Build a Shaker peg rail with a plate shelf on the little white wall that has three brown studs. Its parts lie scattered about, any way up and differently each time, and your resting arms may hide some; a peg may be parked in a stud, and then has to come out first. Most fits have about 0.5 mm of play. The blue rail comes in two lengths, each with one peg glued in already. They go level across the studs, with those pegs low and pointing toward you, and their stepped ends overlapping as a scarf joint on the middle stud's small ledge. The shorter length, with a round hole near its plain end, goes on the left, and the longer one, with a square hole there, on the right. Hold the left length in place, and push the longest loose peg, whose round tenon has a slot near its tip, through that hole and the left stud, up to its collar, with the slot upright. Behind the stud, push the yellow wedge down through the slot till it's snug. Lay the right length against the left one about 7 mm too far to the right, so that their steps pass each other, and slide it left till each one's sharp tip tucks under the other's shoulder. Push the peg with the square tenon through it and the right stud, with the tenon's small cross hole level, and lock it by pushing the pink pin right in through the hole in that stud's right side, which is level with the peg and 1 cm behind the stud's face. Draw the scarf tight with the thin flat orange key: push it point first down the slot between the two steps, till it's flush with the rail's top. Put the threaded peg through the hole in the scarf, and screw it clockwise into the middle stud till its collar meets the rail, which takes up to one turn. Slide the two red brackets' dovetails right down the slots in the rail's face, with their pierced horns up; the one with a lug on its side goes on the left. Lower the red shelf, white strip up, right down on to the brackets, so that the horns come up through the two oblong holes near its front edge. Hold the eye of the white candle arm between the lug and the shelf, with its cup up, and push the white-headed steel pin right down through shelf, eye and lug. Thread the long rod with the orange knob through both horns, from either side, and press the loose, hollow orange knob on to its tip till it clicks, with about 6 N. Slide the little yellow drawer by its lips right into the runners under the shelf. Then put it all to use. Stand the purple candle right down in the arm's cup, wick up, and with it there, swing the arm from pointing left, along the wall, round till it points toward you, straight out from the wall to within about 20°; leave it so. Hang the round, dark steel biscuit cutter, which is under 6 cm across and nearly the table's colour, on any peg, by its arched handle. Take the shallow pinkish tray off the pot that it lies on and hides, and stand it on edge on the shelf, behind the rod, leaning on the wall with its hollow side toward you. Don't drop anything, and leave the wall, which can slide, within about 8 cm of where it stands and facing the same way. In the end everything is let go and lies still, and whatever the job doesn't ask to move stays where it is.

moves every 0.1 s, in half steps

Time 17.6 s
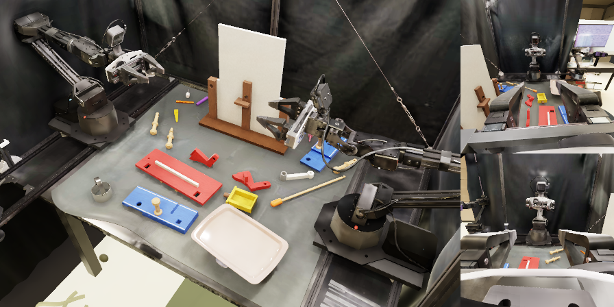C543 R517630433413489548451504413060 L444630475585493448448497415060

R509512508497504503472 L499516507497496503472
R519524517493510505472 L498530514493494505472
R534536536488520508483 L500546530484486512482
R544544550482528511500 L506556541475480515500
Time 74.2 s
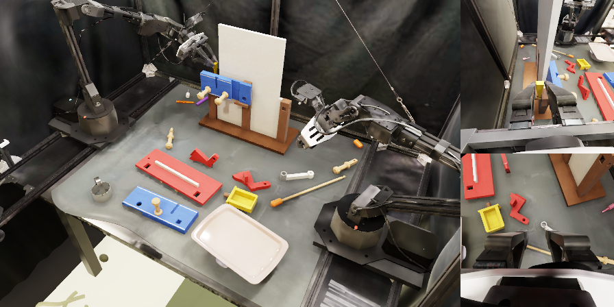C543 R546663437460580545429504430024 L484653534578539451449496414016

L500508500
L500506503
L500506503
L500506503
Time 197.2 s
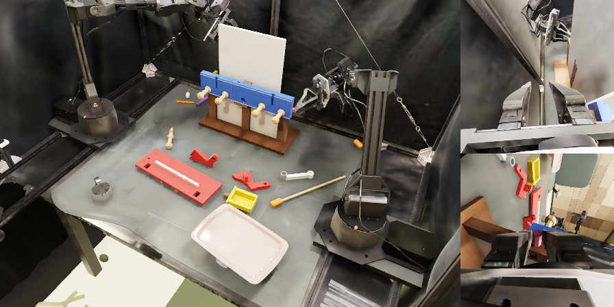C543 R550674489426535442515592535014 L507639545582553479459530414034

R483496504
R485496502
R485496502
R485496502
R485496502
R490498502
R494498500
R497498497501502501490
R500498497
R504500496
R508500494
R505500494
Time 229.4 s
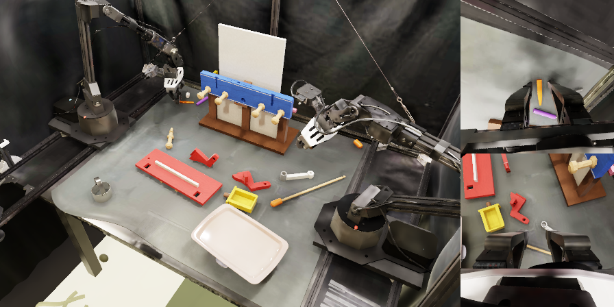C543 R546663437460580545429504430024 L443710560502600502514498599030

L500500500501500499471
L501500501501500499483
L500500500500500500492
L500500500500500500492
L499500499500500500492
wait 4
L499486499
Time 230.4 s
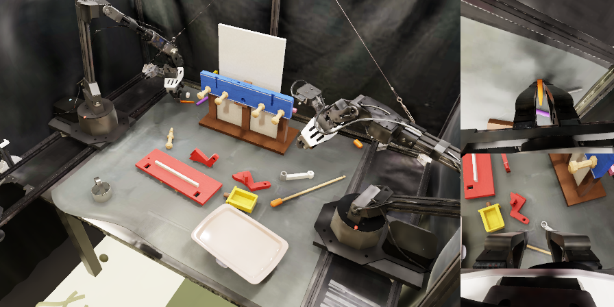C543 R546663437460580545429504430024 L443710560502600502514497599009

L499470499499500501492
L500452497
L506438500
L515426489506510497492
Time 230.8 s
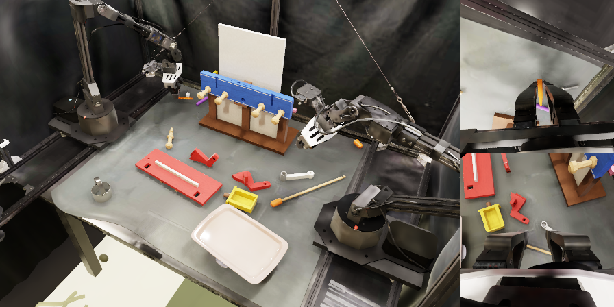C543 R546663437460580545429504430024 L442703559500600501514499599009

L520418478507520498492
L525398460510532498492
L524382449513538501492
L515372441517544502492
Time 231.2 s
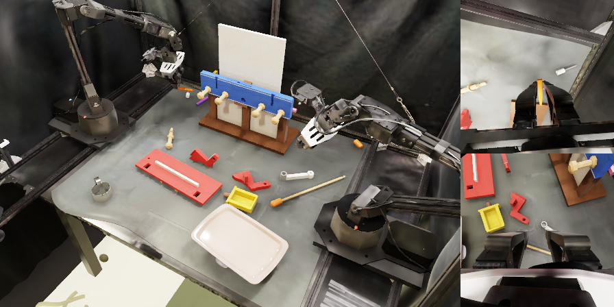C543 R546663437460580545429504430024 L445687552500600507530494595009

L508368440521548503492
L501368445526552507492
L497370449530554511492
L503374457540556515492
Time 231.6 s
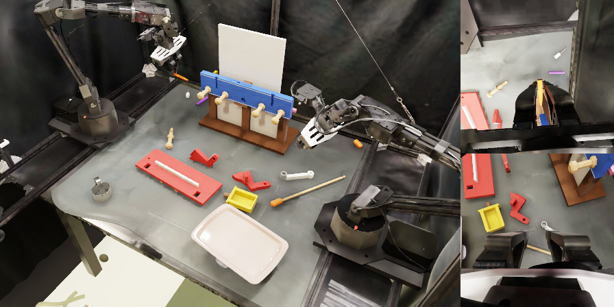C543 R546663437460580545429504430024 L444665542498597522558483580009

L511376467548556516492
L534386469552556514492
L549390469553554513492
L563398460553550507492
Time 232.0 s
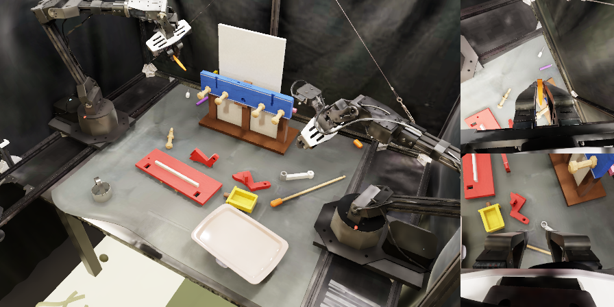C543 R546663437460580545429504430024 L450647536502587550581469549009

L571402451550546502492
L573404440545544495492
L574402432542542492492
L574402427542542489492
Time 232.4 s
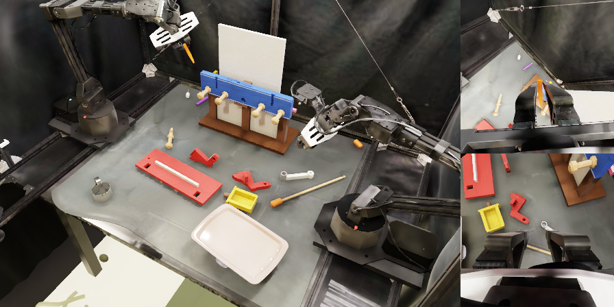C543 R546663437460580545429504430024 L461631525520571568589458517009

L574402424543542488492
L579418431549538490492
L585430439555536493492
L594460455562530502492
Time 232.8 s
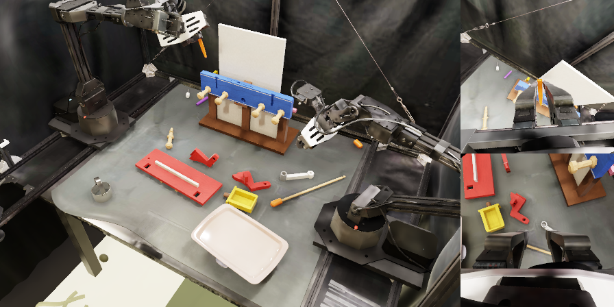C543 R546663437460580545429504430024 L474619513539548579588455484009

L602482468568526508492
L604510480569522516492
L603526488569518522492
L590540495562516524492
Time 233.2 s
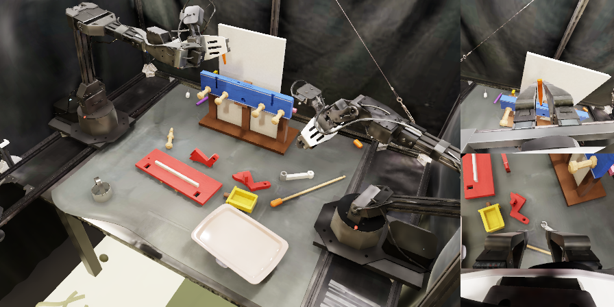C543 R546663437460580545429504430024 L491623509546519587588476459009

L580546504556512524492
L561544510545508522492
L549540509536506519492
L533536505525506511492
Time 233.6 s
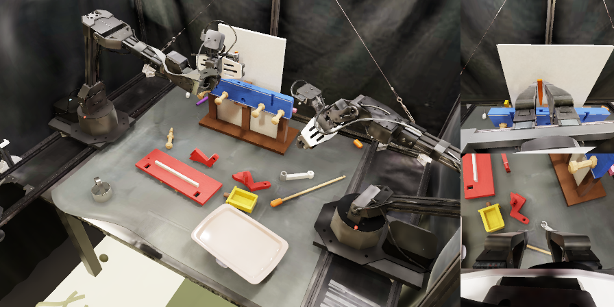C543 R546663437460580545429504430024 L502633509549504587587498451009

L520532505516504506492
L509528502509502502492
L506528503
L503514503
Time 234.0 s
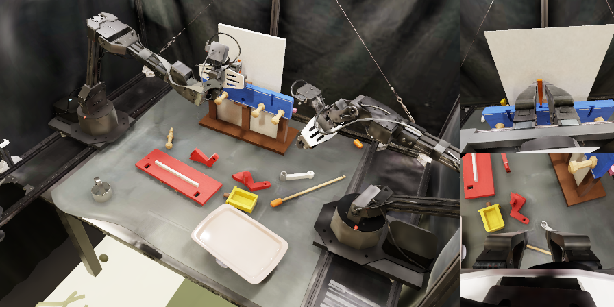C543 R546663437460580545429504430024 L504639509551501586586503449009

hold
L503494503
L503494503
L500492503
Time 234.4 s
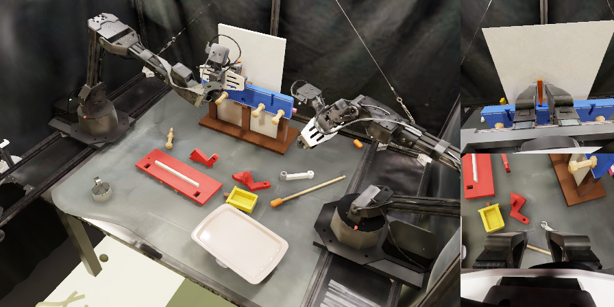C543 R546663437460580545429504430024 L504640509551501586586503449009

L500492503
L500494503
L500494500
hold
L499496499
hold
L497496497
L494496497501498501492
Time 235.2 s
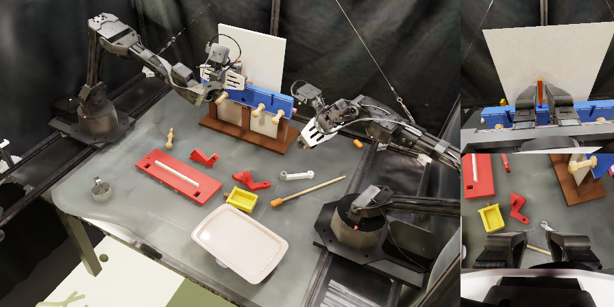C543 R546663437460580545429504430024 L504639509550500586586503450009

L496498499
hold
hold
hold
L500500497
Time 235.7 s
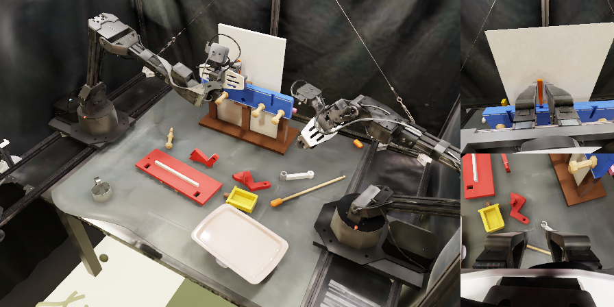C543 R546663437460580545429504430024 L504639510550500587587503450009

L498500496
L498500496
L498500496
hold
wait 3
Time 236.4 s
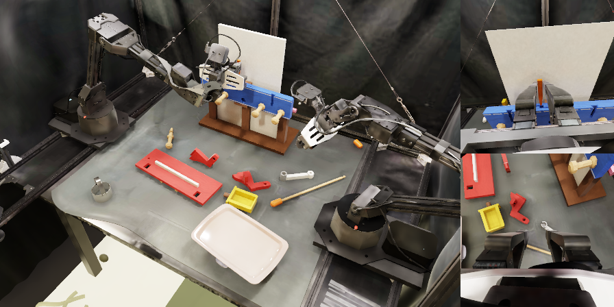C543 R546663437460580545429504430024 L503639509550500587587504450009

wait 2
L501500499
L501502499
L501504499
L501506499
L501506499
L500506500
L501508499
L500510500
L500512500
L500512500
L500512500
L500514500
L500516500
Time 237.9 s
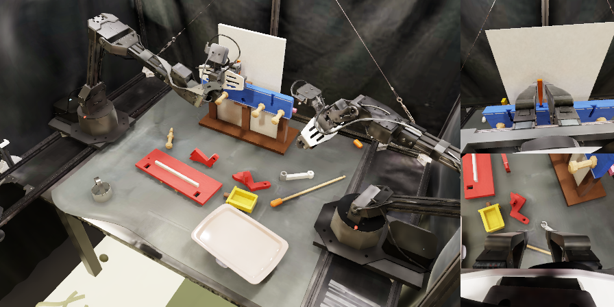C543 R546663437460580545429504430024 L503640509550500587587503450009

L500516500
L500518500
L500520500
L499524501
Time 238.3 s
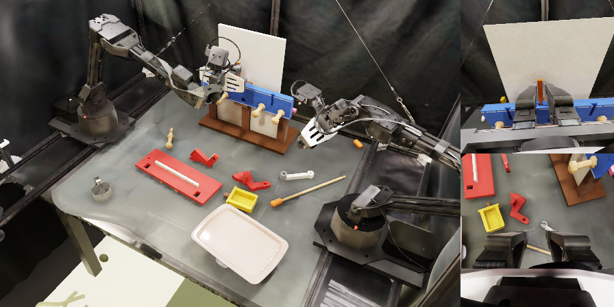C543 R546663437460580545429504430024 L503641509550500587587503450009

L499524501
L499524501
L501524501
L501526501
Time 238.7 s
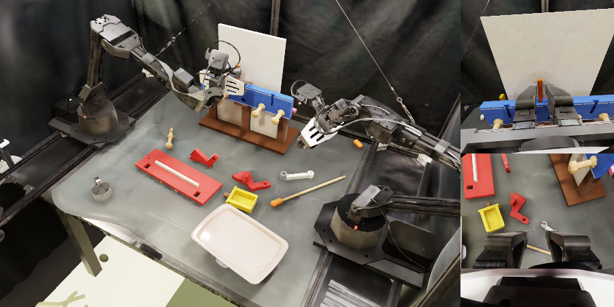C543 R546663437460580545429504430024 L504644509550500587587503450009

L500524503
L499524504
L500524503
L499524504
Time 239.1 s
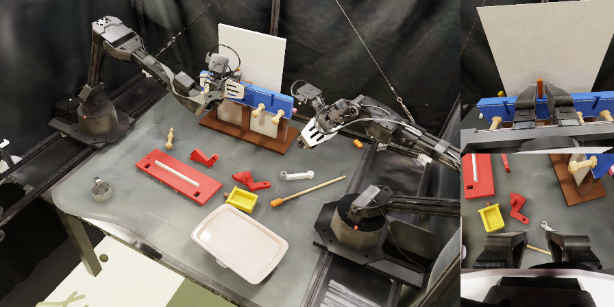C543 R546663437460580545429504430024 L504647509550500587587503450009

L499524504
L499524504
L500524503
L500520503
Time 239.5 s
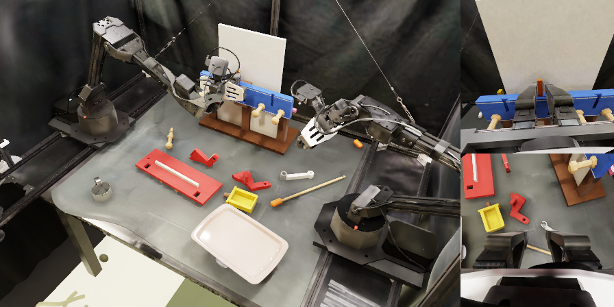C543 R546663437460580545429504430024 L503649509550499587587503450009

L500518503
L500516503
L499514504
L499514504
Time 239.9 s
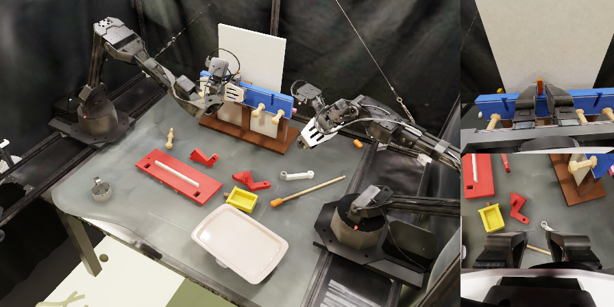C543 R546663437460580545429504430024 L503650509550499587587503450009

L499512504
L500508503
L500506503
hold
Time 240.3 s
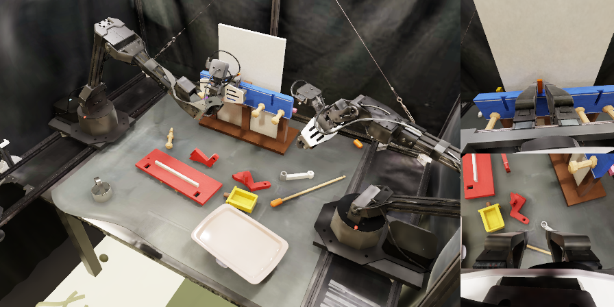C543 R546663437460580545429504430024 L504651509550500587587504450009

hold
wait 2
L500498500500500500514
L500498497500500500512
L500498497500500500509
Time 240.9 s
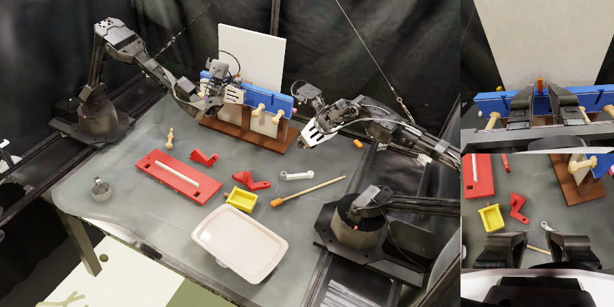C543 R546663437460580545429504430024 L503651509550500587587504450019

L500496497
L498496493
L494496486
L490498481
L492496474
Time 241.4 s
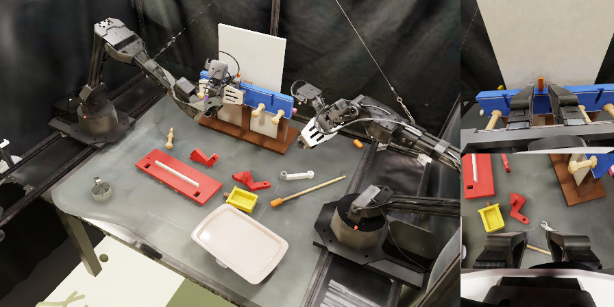C543 R546663437460580545429504430024 L502651508549500587587504451019

L489498471
L487496467
L490496475
L495494485
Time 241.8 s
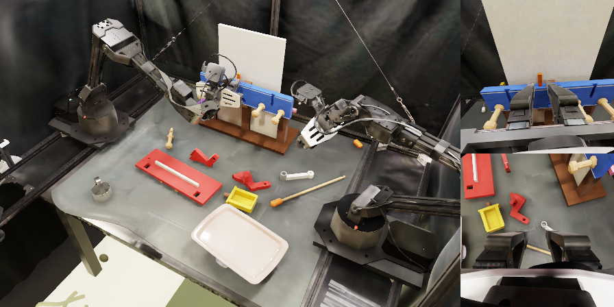C543 R546663437460580545429504430024 L501652504549500587587504451019

L498496493
L500496494
L500496494
L500496494
L500496494
L500498494
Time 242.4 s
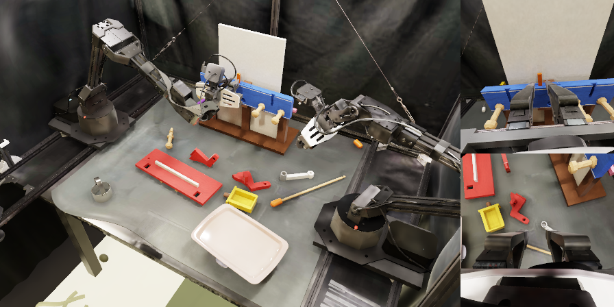C543 R546663437460580545429504430024 L500651504550500587587504450019

L500496497
hold
hold
hold
L496500499496502504481
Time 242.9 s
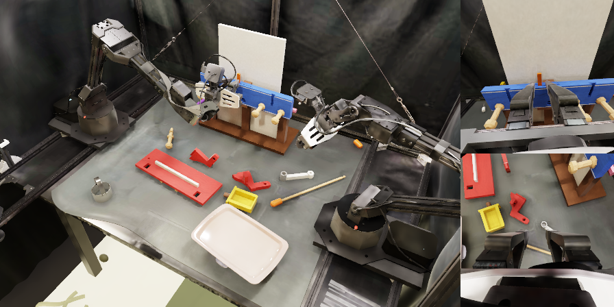C543 R546663437460580545429504430024 L500652503550500587587504450014

L490502499493504507481
L479498503485508514491
L468488506478510518500
L464480513464512525500
